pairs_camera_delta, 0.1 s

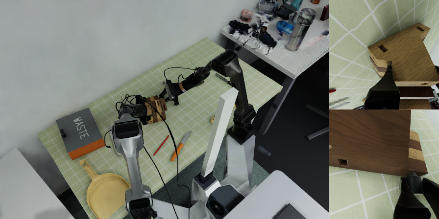R -12 -61 1461, -76 40 50, -31 -91 27, 28. L -84 -3 1341, 36 -6 93, -24 -97 3, 64. Camera 1147, 0 -61 -79

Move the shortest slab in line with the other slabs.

R: position x=-6 y=+1 z=-2 rotation rx=-0.4 ry=-0.1 rz=+0.2 grip=-11 | L: position x=+0 y=+0 z=+0 rotation rx=+0.0 ry=+0.0 rz=-0.1 grip=-11
